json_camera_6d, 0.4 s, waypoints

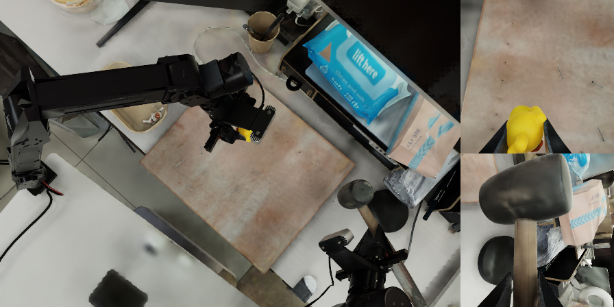R 286 156 862, 34 -70 63, 51 -43 -74, 20. L 32 -50 923, 48 40 78, -49 86 -14, 30. Camera 1022, 0 -18 -98
{"right": {"position": [0.286, 0.156, 0.862], "rotation": [-0.788, -0.578, -0.213, 0.514, -0.428, -0.743], "gripper": 0.020}, "left": {"position": [0.032, -0.050, 0.923], "rotation": [0.729, 0.320, -0.605, -0.492, 0.859, -0.139], "gripper": 0.030}}

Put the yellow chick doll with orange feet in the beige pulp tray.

{"right": {"position": [0.286, 0.156, 0.862], "rotation": [-0.788, -0.579, -0.212, 0.514, -0.428, -0.743], "gripper": 0.000}, "left": {"position": [-0.124, -0.102, 0.924], "rotation": [0.610, 0.515, -0.602, -0.704, 0.701, -0.114], "gripper": 0.000}}
